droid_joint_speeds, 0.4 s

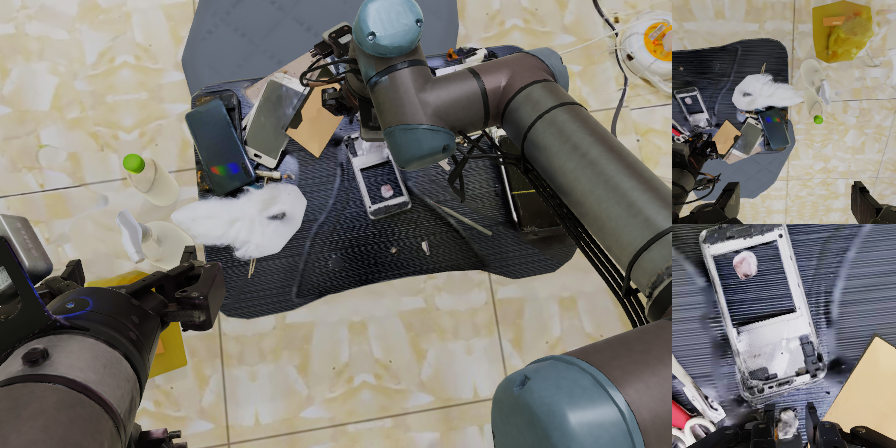R joints 101 -54 91 -126 -89 16, 619 32 14, -1 0 -100, 7 100 0, 27. L joints 73 -126 111 -102 -81 -14, 375 296 425, 47 1 -88, 0 100 1, 88. Camera 329 161 915, 12 -8 -99, -11 -99 6

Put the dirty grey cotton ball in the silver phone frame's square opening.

[0.00, 0.00, -0.01, 0.01, -0.02, 0.00, 1.00, 0.00, 0.00, 0.00, 0.00, 0.00, 0.00, 0.00]
